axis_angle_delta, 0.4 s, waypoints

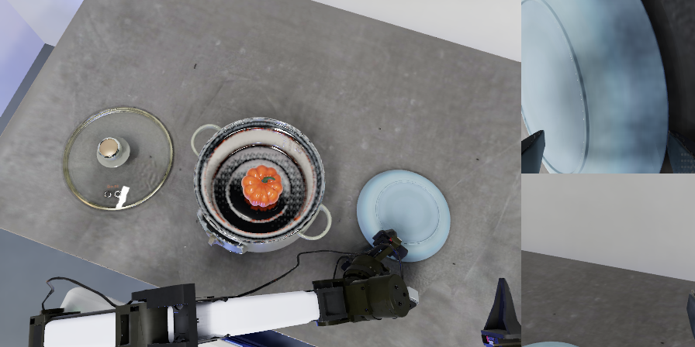R 328 -388 233, 92 39 0, 39 -92 -2, 87. L 356 -221 34, 74 -31 -59, -54 24 -81, 63. Camera 196 -18 793, 27 9 -96, 33 -95 1

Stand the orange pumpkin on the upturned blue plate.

right position: 0.0 0.0 0.0; rotation: -0.65 0.72 0.24 0.6; gripper: 8.8
left position: -2.2 0.8 -0.2; rotation: 0.51 0.66 -0.56 0.4; gripper: 6.4
